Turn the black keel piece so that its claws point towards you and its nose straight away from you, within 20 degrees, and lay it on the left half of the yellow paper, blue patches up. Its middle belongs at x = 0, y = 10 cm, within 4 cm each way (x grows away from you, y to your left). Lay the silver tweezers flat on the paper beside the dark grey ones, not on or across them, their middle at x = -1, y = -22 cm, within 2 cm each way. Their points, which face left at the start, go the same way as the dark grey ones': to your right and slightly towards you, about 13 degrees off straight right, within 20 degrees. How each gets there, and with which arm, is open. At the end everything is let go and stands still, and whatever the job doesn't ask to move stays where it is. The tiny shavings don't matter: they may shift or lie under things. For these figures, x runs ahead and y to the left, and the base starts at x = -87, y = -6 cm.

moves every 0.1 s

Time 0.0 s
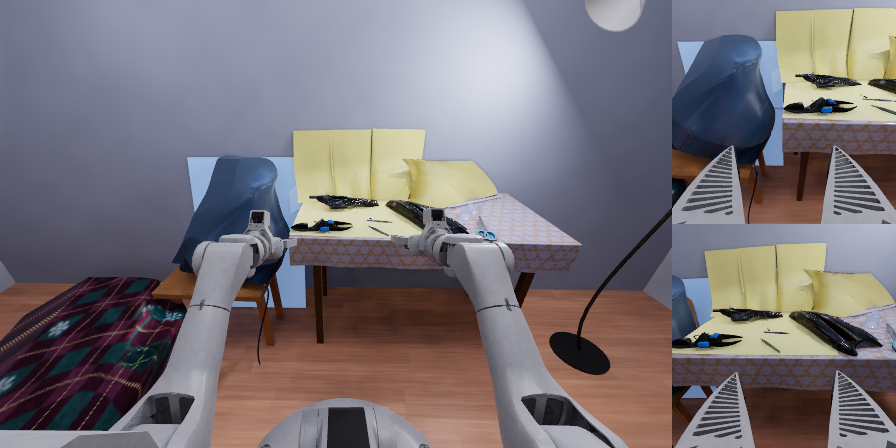C526 R562610446496543590600503503119e553590287 L451611443500544590600502499119e438589288 E500527

L497501494498502501500 E502500
L494502488496504503500
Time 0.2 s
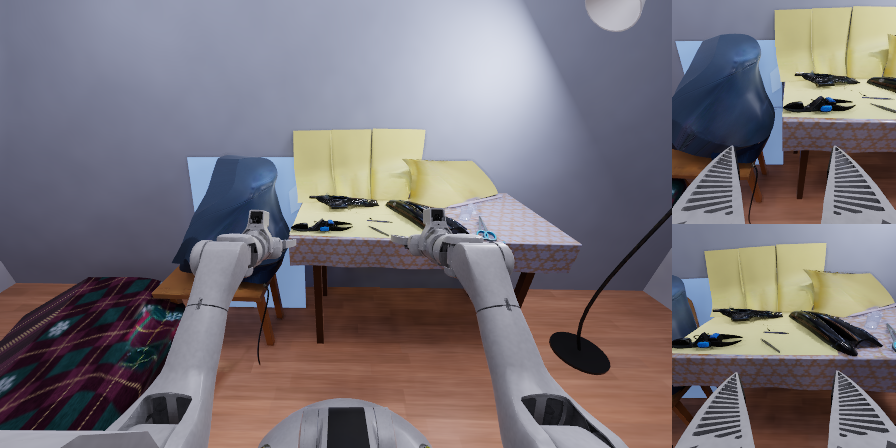C526 R562610446496543590600503503119e553590287 L450611442501546589600503498119e436589288 E500527

L489502479492507505500
L487504472490509506500
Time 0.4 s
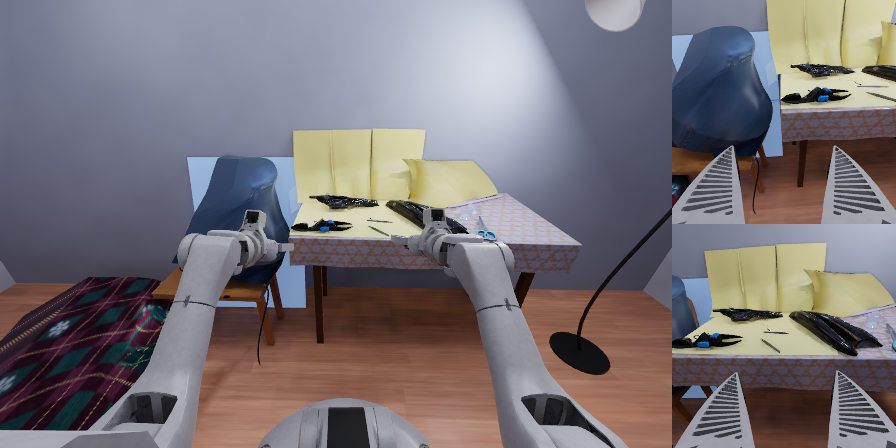C526 R562610446496543590600503503119e553590287 L449612437504552586599506491119e431588288 E500527

L483502470490509507500
L483502470489510507500
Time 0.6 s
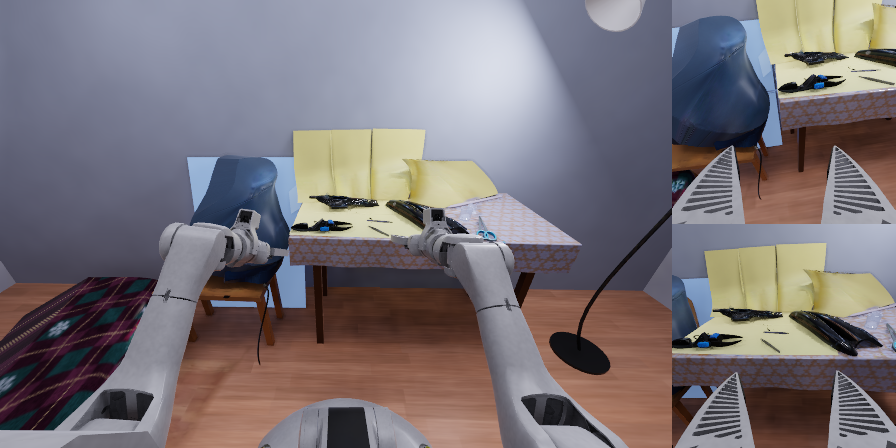C526 R562610446496543590600503503119e553590287 L446613431508558581598509484119e424585288 E500527

L482501470489510507500
L479500471490509507500
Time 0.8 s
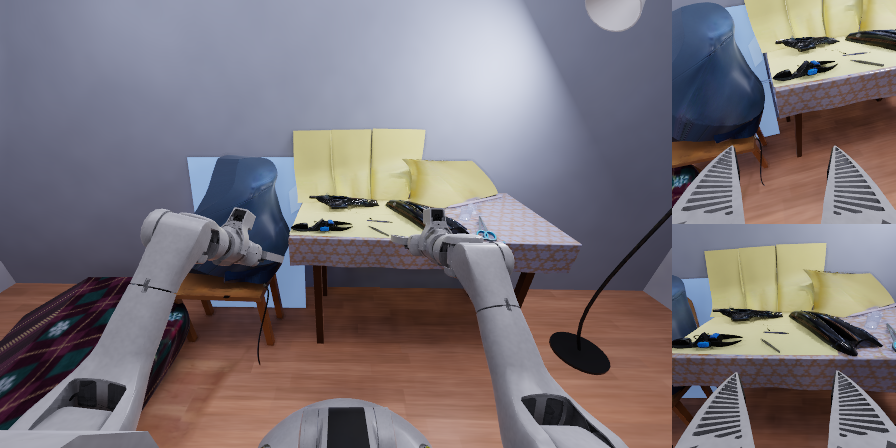C526 R562610446496543590600503503119e553590287 L444614425512564576596511475119e415579289 E500527

L480501470490509507500
L475502470489508509500e431427500
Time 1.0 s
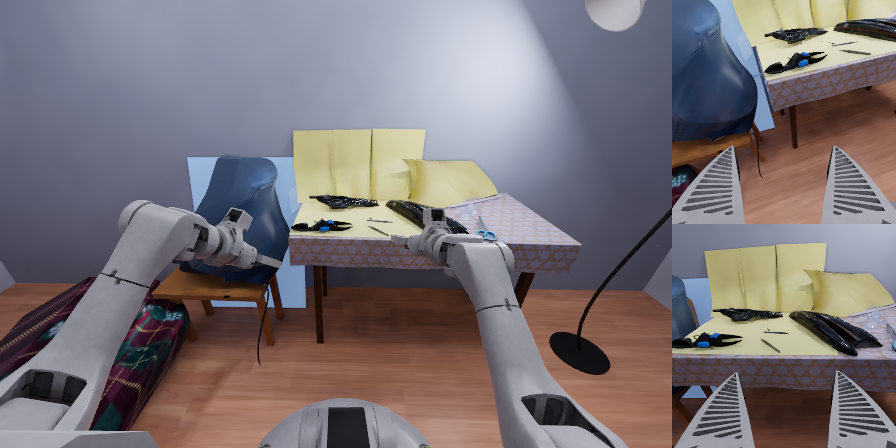C526 R562610446496543590600503503119e553590287 L444614420515568572594512468119e405572288 E500527

L471502465487509510500e440422501
L462500462486510511500e449421499
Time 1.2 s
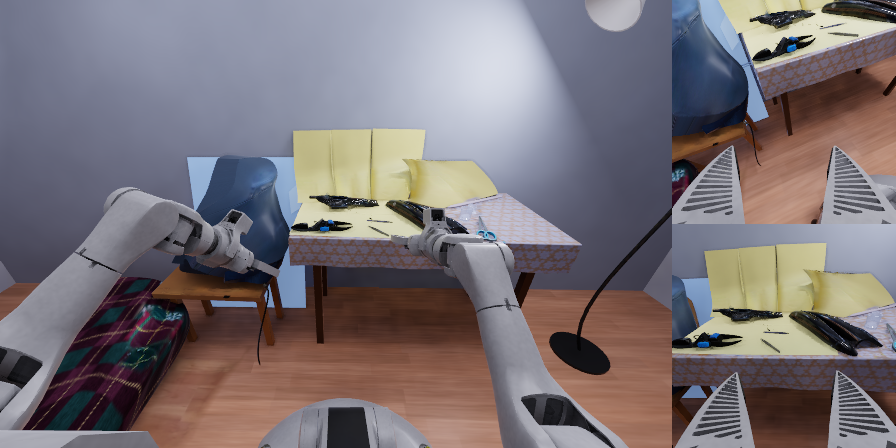C526 R562610446496543590600503503119e553590287 L442617412517576563590513459119e395559289 E500527

L458496466488509511500e463428498
L464492475491508509500
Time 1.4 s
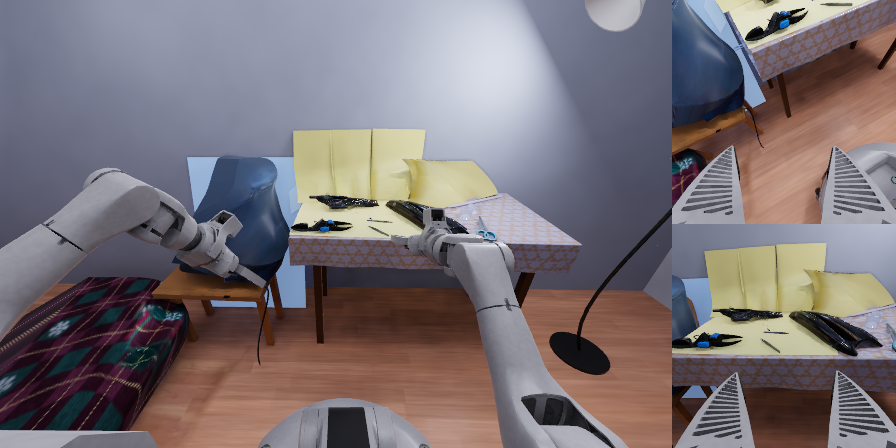C526 R562610446496543590600503503119e553590287 L436617405516582554586515451119e388546288 E500527

L475494476491508507500
L477494477492509507500
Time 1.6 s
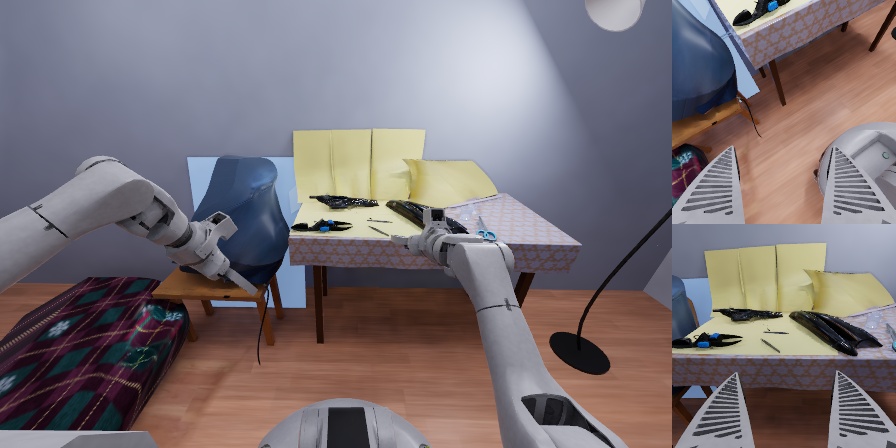C526 R562610446496543590600503503119e553590287 L432618398516587547582515444119e386537289 E500527

L478494477492509507500e492455500
L480492477492509507500e495458501
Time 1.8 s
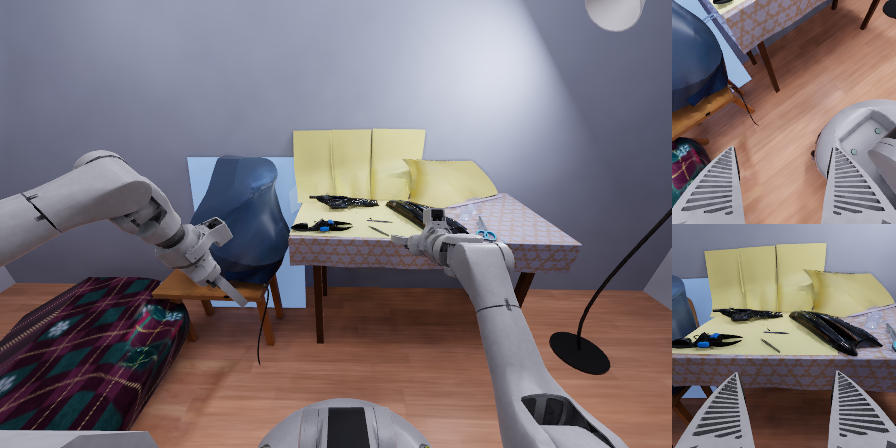C526 R562610446496543590600503503119e553590287 L428620391514591538577514437119e385529289 E500527

L480486481493509507500
L482487481493509506500
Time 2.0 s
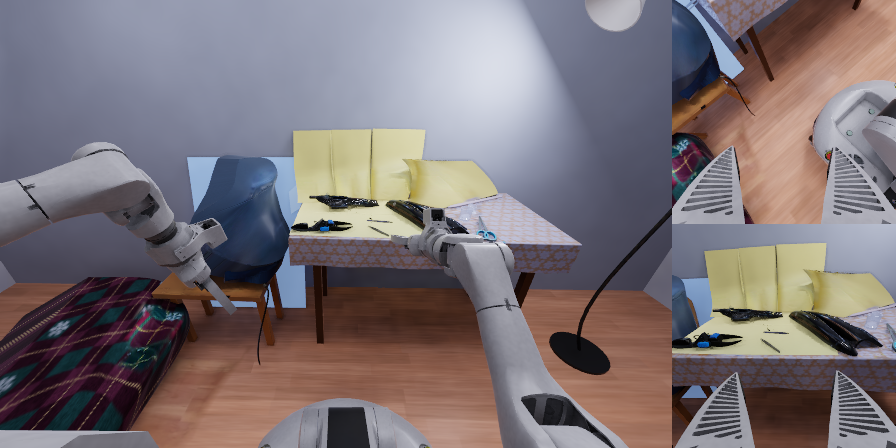C526 R562610446496543590600503503119e553590287 L424620386512595530572513431119e384523290 E500527

L485490479492510506500
L485492479492510506500
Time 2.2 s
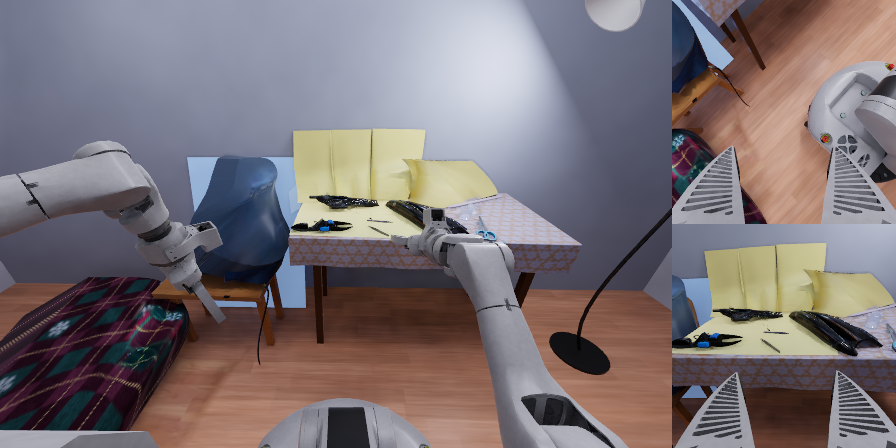C526 R562610446496543590600503503119e553590287 L421620379510597522566510426119e384519290 E500527

L487492479493510505500
L488493481493509505500
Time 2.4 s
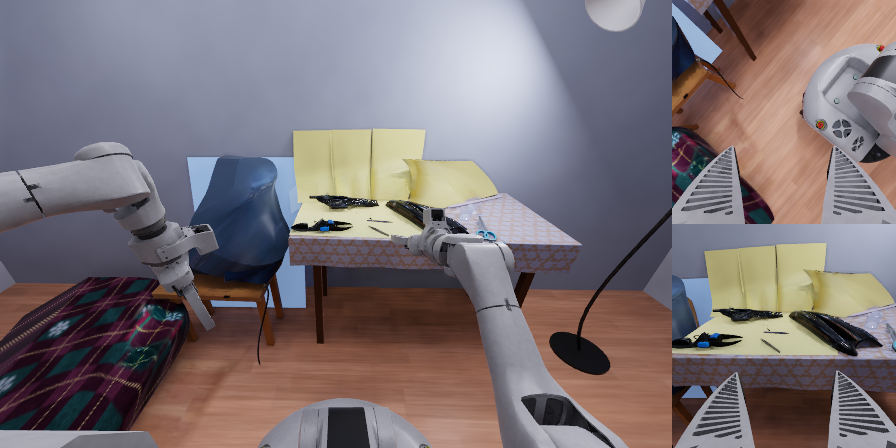C526 R562610446496543590600503503119e553590287 L418619374507599515561508421119e385516290 E500527

L493494489496506504500
L495494492497505503500
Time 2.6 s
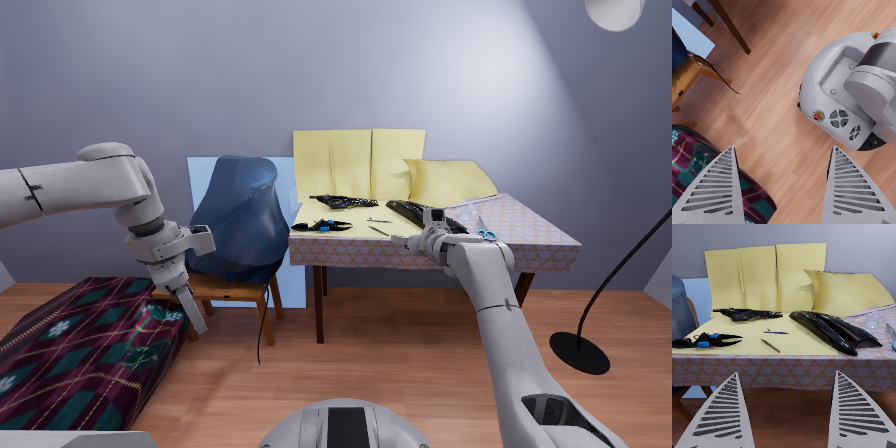C526 R562610446496543590600503503119e553590287 L416619372505599512557507418119e385515291 E500527

L494499488495506503500
L495498489496505502500e501486502
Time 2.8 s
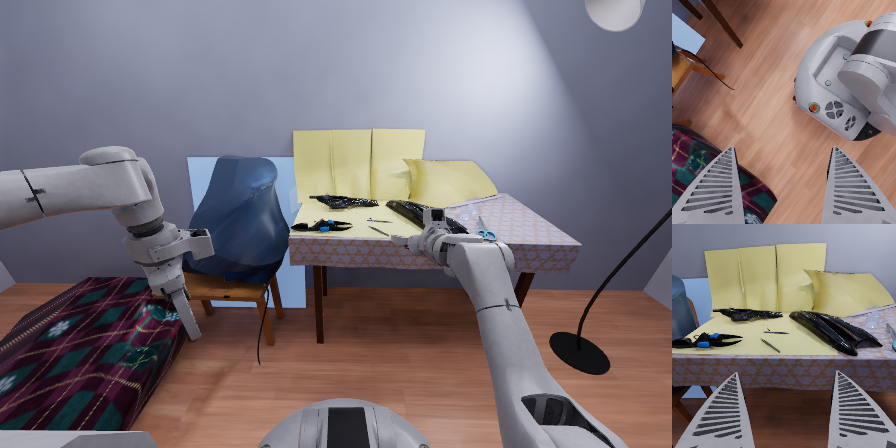C526 R562610446496543590600503503119e553590287 L415620367503600507554504416119e385513291 E500527

L495497493498504502500e501485501
L496491501500503502500
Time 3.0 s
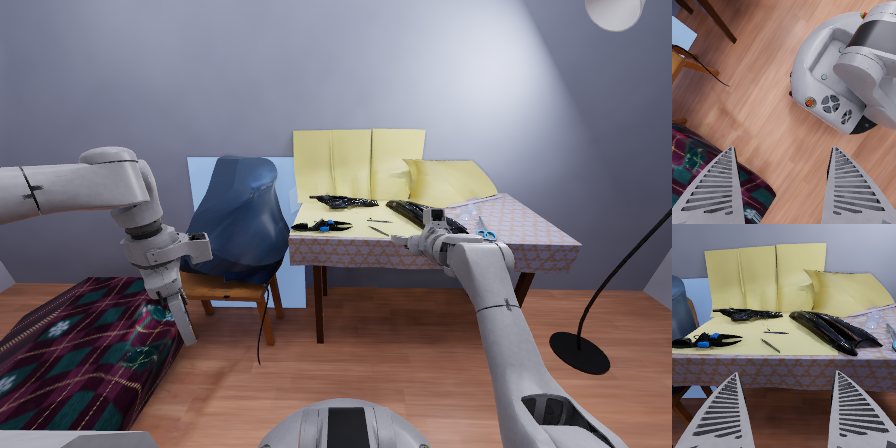C526 R562610446496543590600503503119e553590287 L414619366502600505552503415119e385511292 E500527

L497494500499503501500
L498498496498503501500
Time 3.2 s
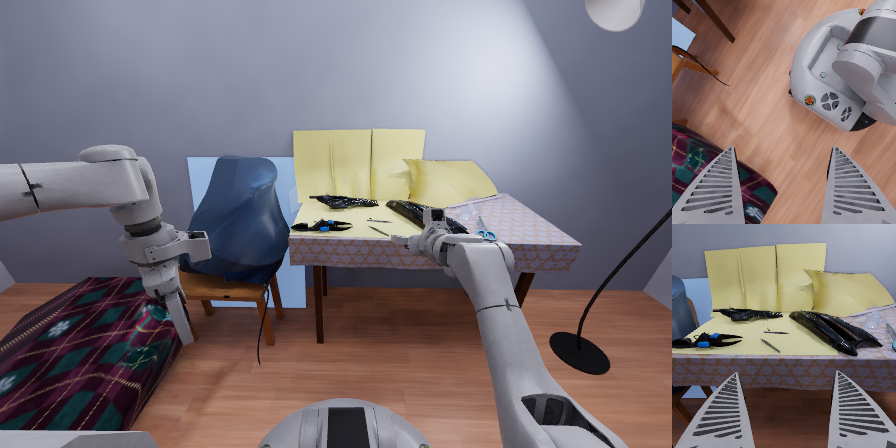C526 R562610446496543590600503503119e553590287 L413619365501600504551502414119e385510292 E500527

L497499496498503501500
L497500495498503501500e502489502
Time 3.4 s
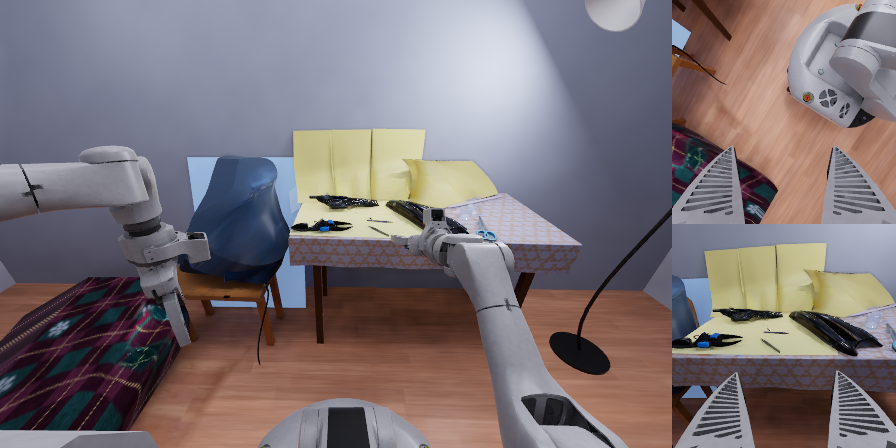C526 R562610446496543590600503503119e553590287 L412620363501600501549500413119e386509292 E500527

L497500496e503487503
L500491507
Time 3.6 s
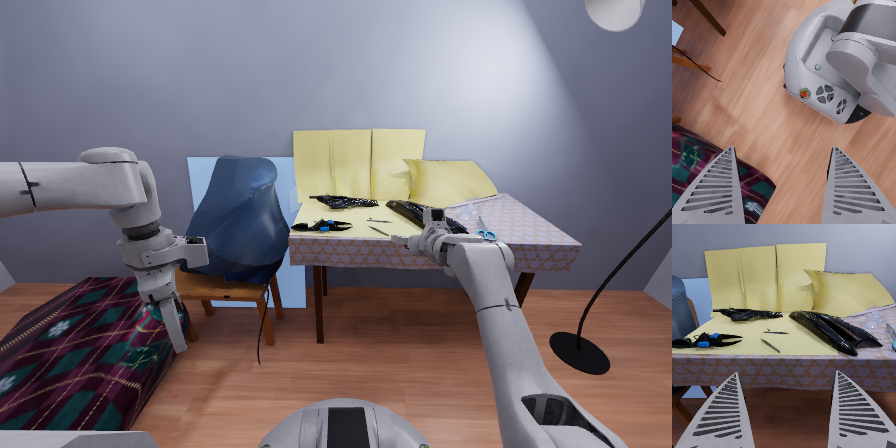C526 R562610446496543590600503503119e553590287 L412619362500600500548500412119e386507292 E500527

L501493507
hold
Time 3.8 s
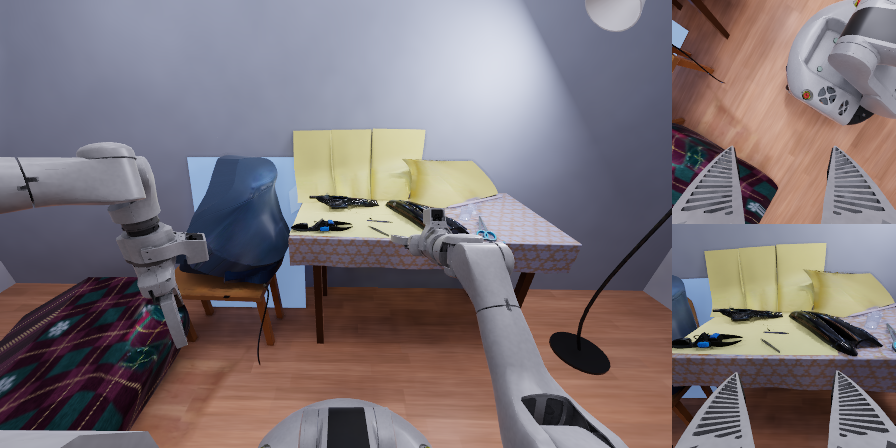C526 R562610446496543590600503503119e553590287 L412618363500600501548501412119e386506292 E500527

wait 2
B505499499
B510498497
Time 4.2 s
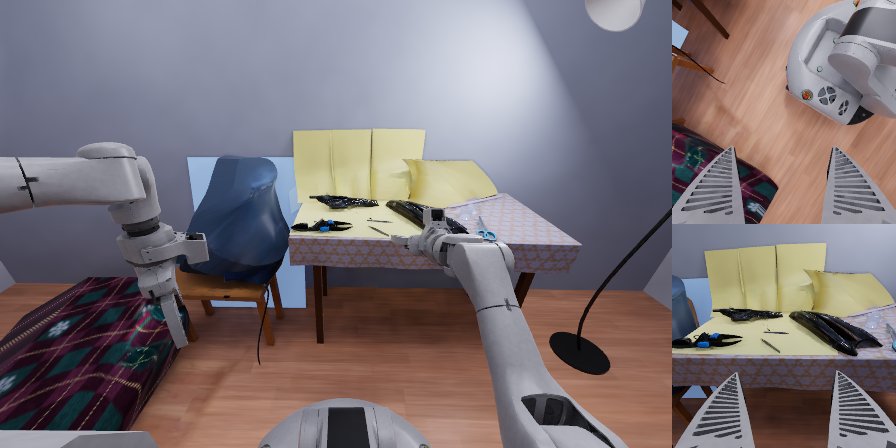C526 R562610446496543590600503503119e553590287 L412618363500600501548501412119e386506292 E500527

B514497496
B518496495
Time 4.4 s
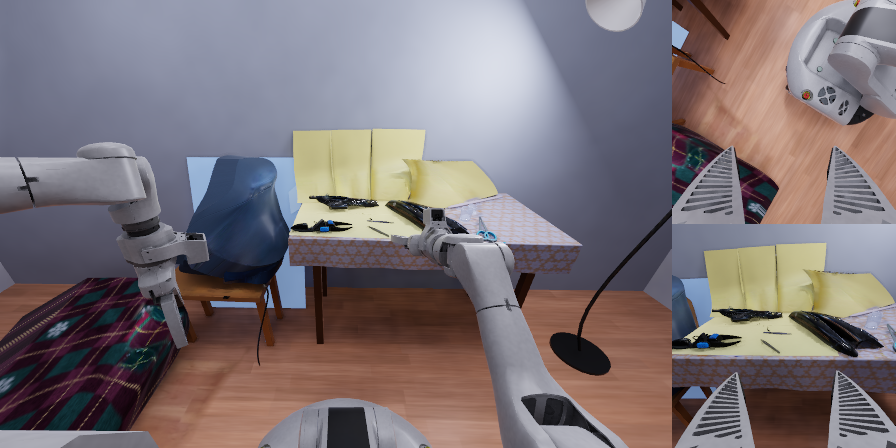C526 R562610446496543590600503503119e553590287 L412618363500600501548501412119e386506292 E500527

B520495494
B521494494
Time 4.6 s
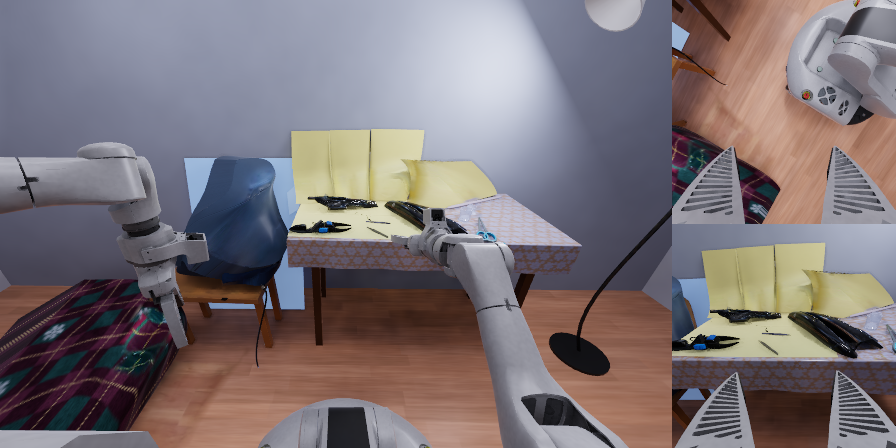C526 R562610446496543590600503503119e553590287 L412618363500600501548501412119e386506292 E500527

B522494494
B522494494
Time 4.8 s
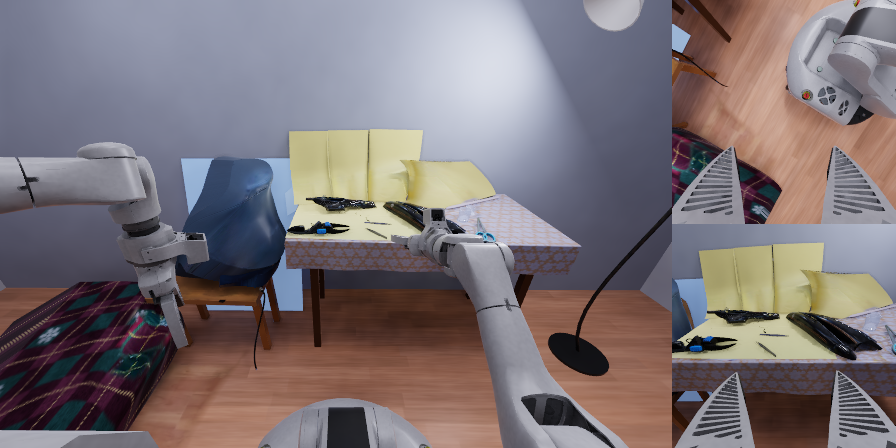C526 R562610446496543590600503503119e553590287 L412618363500600501548501412119e386506292 E500527

B522494493
B522494493
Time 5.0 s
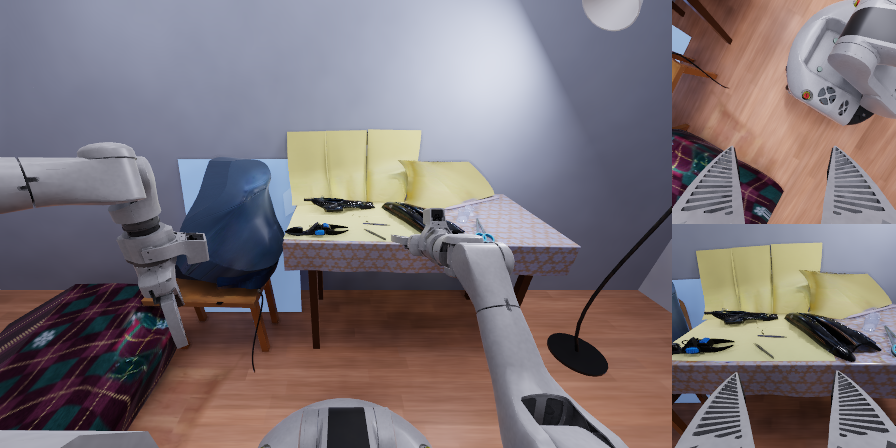C526 R562610446496543590600503503119e553590287 L412619363500600501548501412119e386506292 E500527

B522494493
B522494494
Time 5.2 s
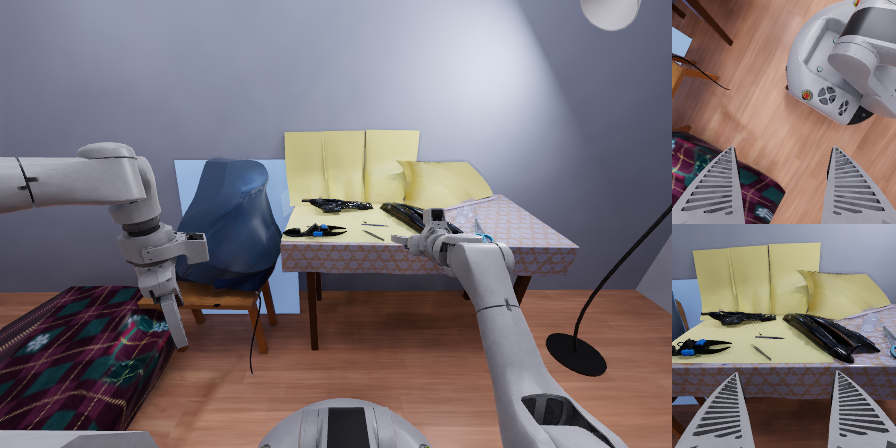C526 R562610446496543590600503503119e553590287 L412619363500600501548501412119e386506292 E500527

B522494494
B521494494
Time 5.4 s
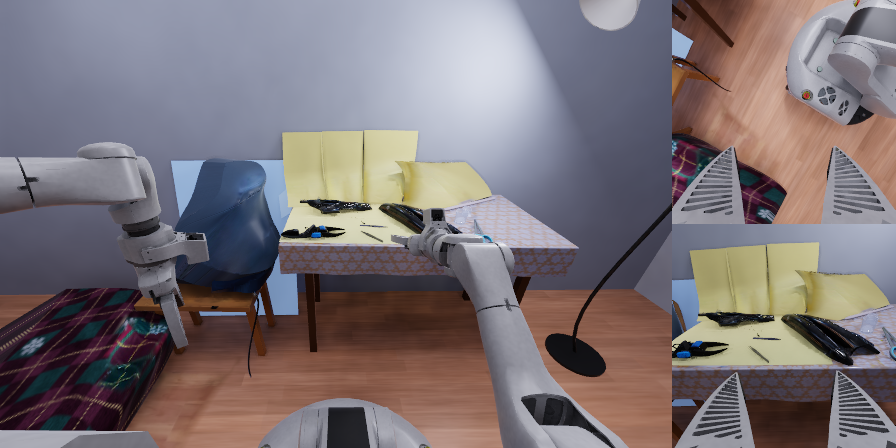C526 R562610446496543590600503503119e553590287 L412619363500600501548501412119e386506292 E500527

B521494494
B521494493
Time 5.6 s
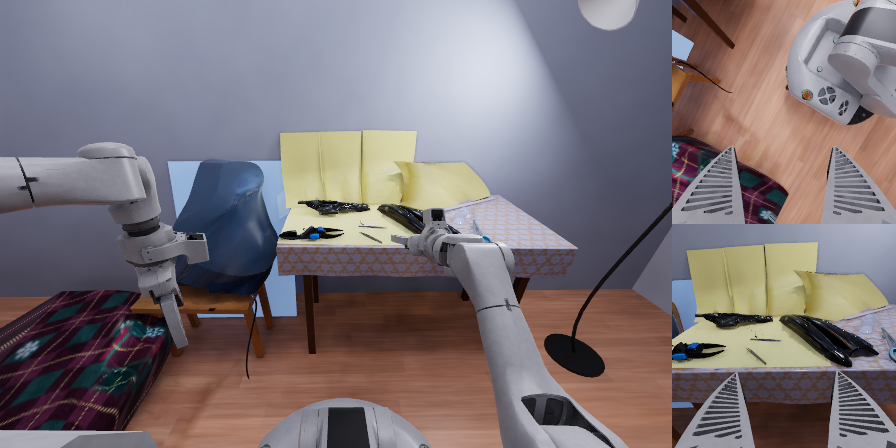C526 R562610446496543590600503503119e553590287 L412619363500600501548501412119e386506292 E500527

B522494493
B522494494
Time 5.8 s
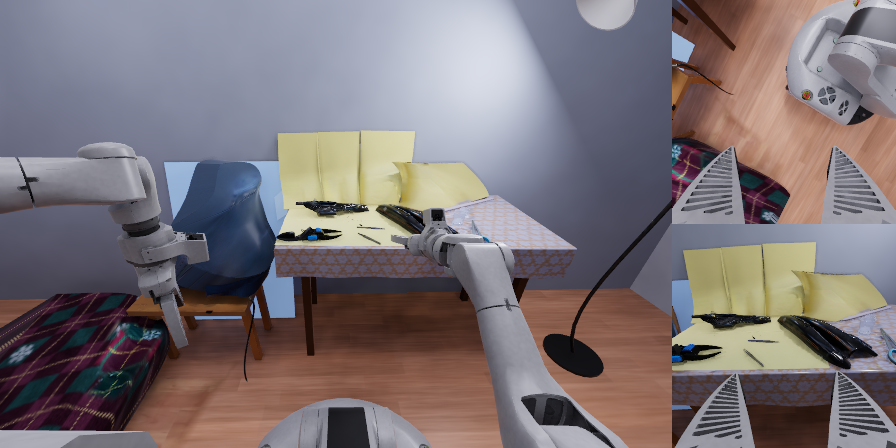C526 R562610446496543590600503503119e553590287 L412619363500600501548501412119e386506292 E500527

B522494494
B522494494
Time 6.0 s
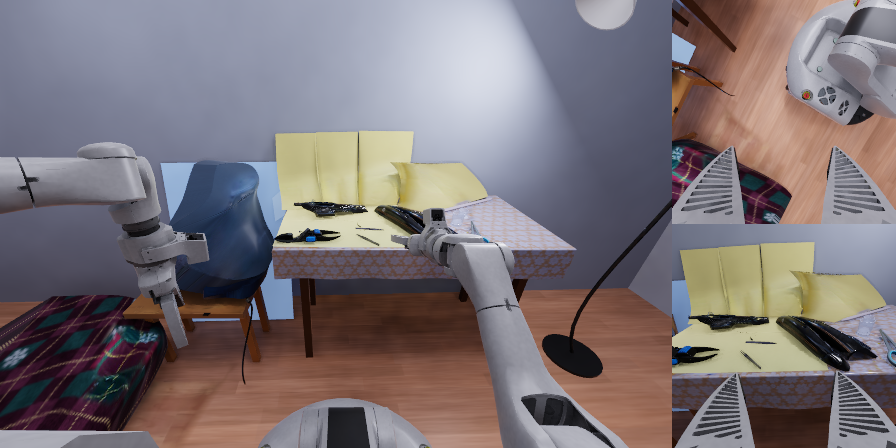C526 R562610446496543590600503503119e553590287 L412619363500600501548501412119e386506292 E500527

B522494494
B522494493
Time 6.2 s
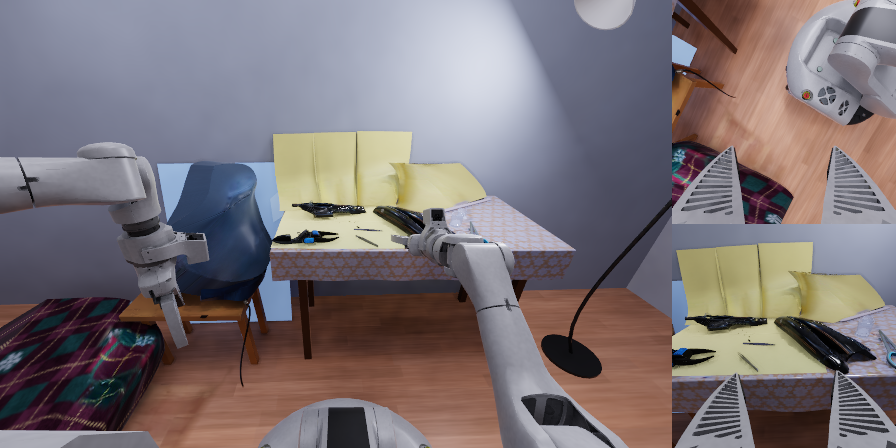C526 R562610446496543590600503503119e553590287 L412619363500600501548501412119e386506292 E500527

B522494493
B522494494
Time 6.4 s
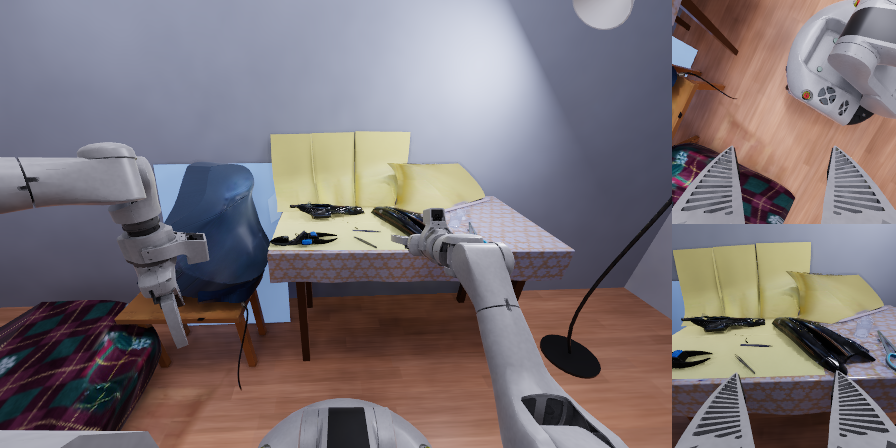C526 R562610446496543590600503503119e553590287 L412619363500600501548501412119e386506292 E500527

B522494494
B522494494
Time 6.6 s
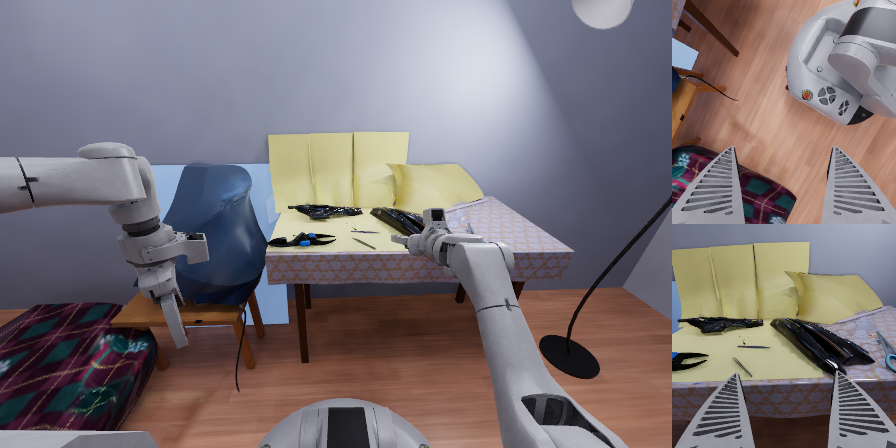C526 R562610446496543590600503503119e553590287 L412619363500600501548501412119e386506292 E500527

B521494493
B521494493
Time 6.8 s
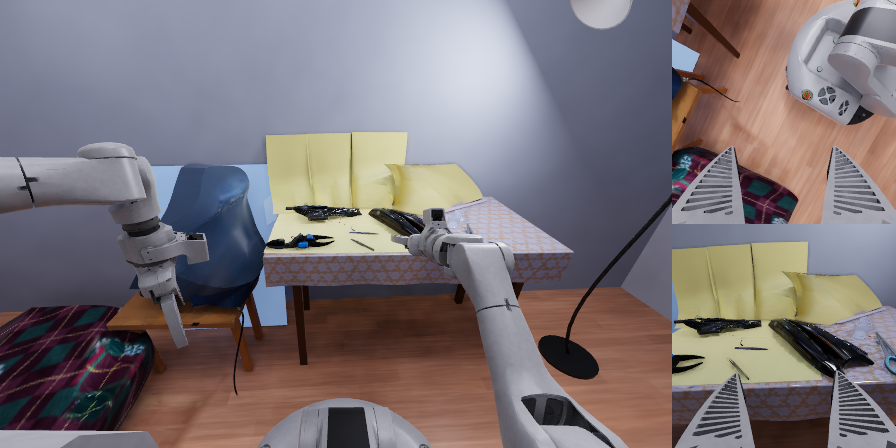C526 R562610446496543590600503503119e553590287 L412619363500600501548501412119e386506292 E500527

B521494494
B522494494
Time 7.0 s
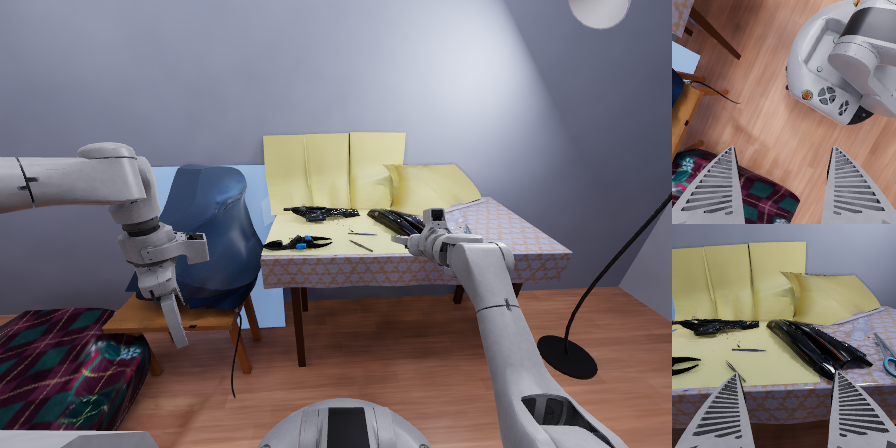C526 R562610446496543590600503503119e553590287 L412619363500600501548501412119e386506292 E500527

B522494494
B522494494
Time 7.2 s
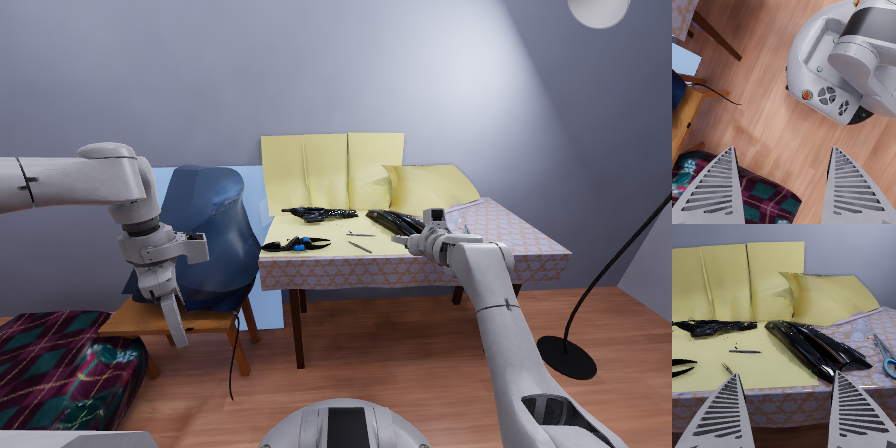C526 R562610446496543590600503503119e553590287 L412619363500600501548501412119e386506292 E500527

B522494493
B522494493
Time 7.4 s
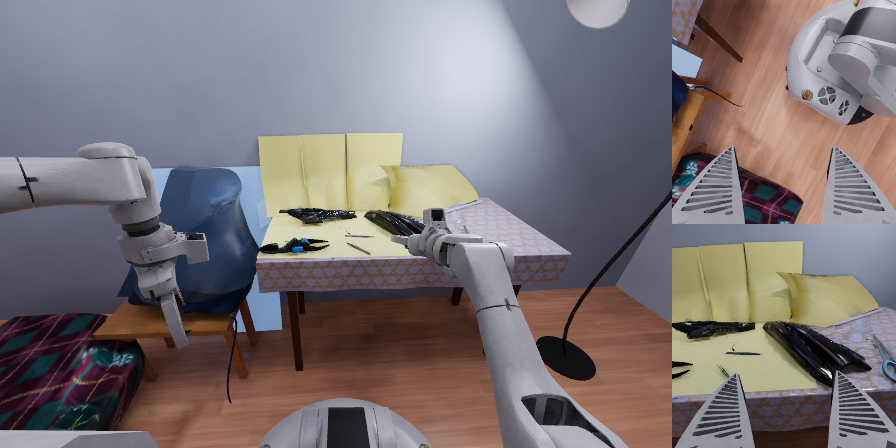C526 R562610446496543590600503503119e553590287 L412619363500600501548501412119e386506292 E500527

B522494493
B522494494
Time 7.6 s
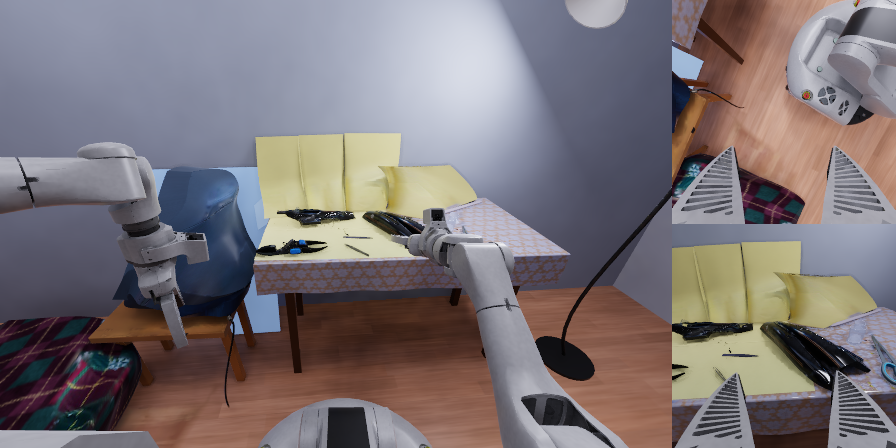C526 R562610446496543590600503503119e553590287 L412619363500600501548501412119e386506292 E500527

B522494494
B522494494
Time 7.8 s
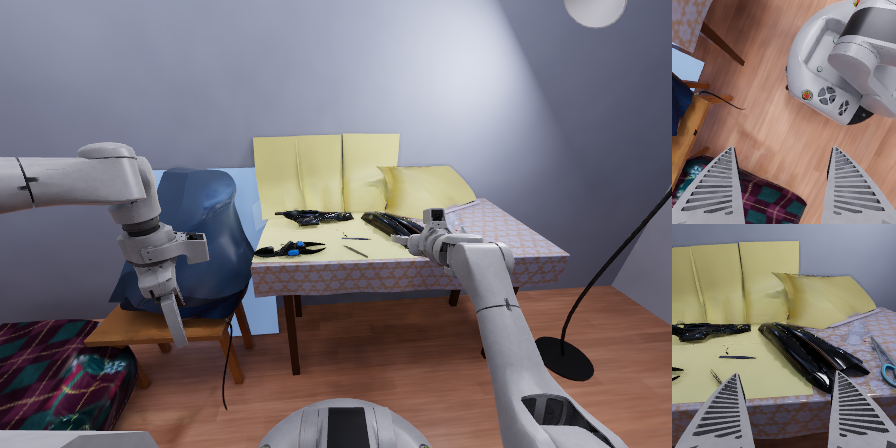C526 R562610446496543590600503503119e553590287 L412619363500600501548501412119e386506292 E500527

B522494494
B522494493
